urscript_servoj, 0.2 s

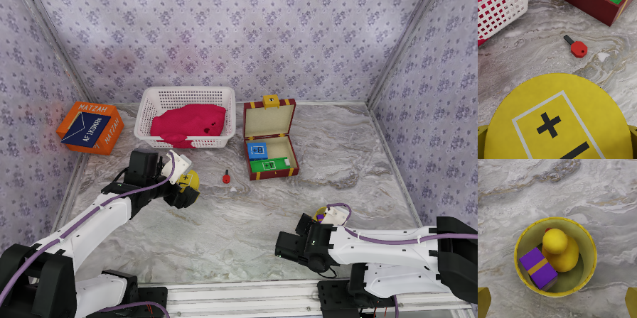R joints 67 72 30 -59 49 104, 164 -242 81, 64 -42 -64, -54 -84 2, 93. L joints -16 71 38 -15 20 22, 301 167 122, 52 -48 -71, -69 -72 -1, 84. Camera -122 35 848, 57 -4 -82, -4 -100 2
servoj([1.1710, 1.2527, 0.5150, -1.0344, 0.8540, 1.8067]) # right
rq_move(1) # right
servoj([-0.2875, 1.2447, 0.6603, -0.2613, 0.3490, 0.3789]) # left
rq_move(23) # left

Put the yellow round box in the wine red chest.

servoj([1.0866, 1.2869, 0.4459, -0.8008, 0.8713, 1.6743]) # right
rq_move(0) # right
servoj([-0.2906, 1.2497, 0.6595, -0.2622, 0.3501, 0.3751]) # left
rq_move(54) # left
